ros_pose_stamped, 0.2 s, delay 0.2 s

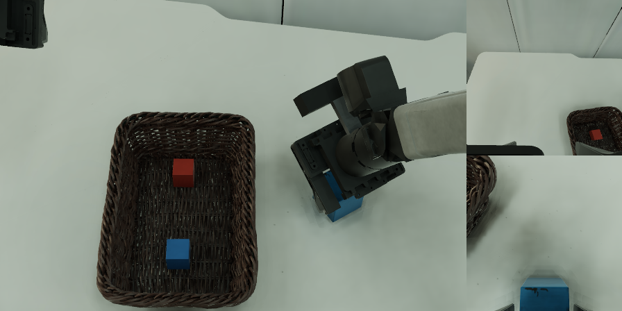R 361 -102 31, 39 32 -87, 64 -77 0, 73. L 337 298 307, 76 -2 -64, -2 -100 1, 74. Camera -220 -23 860, 60 8 -79, 13 -99 0
right_pose: {position: {x: 0.3607, y: -0.1016, z: 0.0313}, orientation: {x: -0.909, y: -0.326, z: -0.243, w: 0.086}}
right_gripper: {position: 0.0730}
left_pose: {position: {x: 0.3367, y: 0.2977, z: 0.3068}, orientation: {x: 0.907, y: -0.007, z: 0.422, w: 0.010}}
left_gripper: {position: 0.0736}

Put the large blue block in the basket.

right_pose: {position: {x: 0.3679, y: -0.0957, z: 0.0298}, orientation: {x: -0.909, y: -0.326, z: -0.245, w: 0.088}}
right_gripper: {position: 0.0740}
left_pose: {position: {x: 0.3367, y: 0.2976, z: 0.3067}, orientation: {x: 0.907, y: -0.007, z: 0.421, w: 0.010}}
